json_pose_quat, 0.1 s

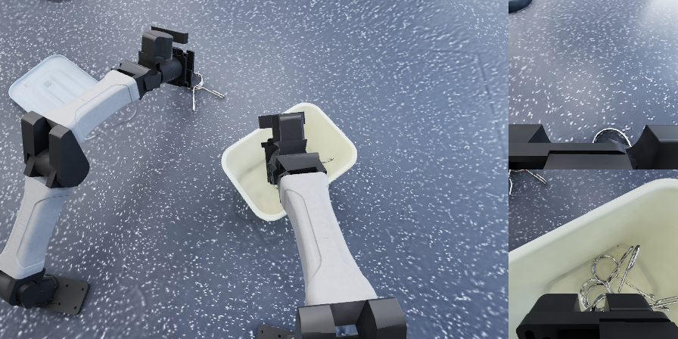R 370 -191 81, 47 15 -87, 31 -95 0, 5. L 659 152 19, 78 -7 -62, -9 -100 0, 45. Camera 129 -183 717, 36 8 -93, 20 -98 -1
{"right": {"position": [0.370, -0.191, 0.081], "rotation": [0.039, -0.955, -0.152, -0.253], "gripper": 0.005}, "left": {"position": [0.659, 0.152, 0.019], "rotation": [0.019, 0.898, -0.042, 0.437], "gripper": 0.045}}

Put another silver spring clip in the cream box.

{"right": {"position": [0.369, -0.191, 0.082], "rotation": [0.041, -0.955, -0.153, -0.249], "gripper": 0.000}, "left": {"gripper": 0.043}}
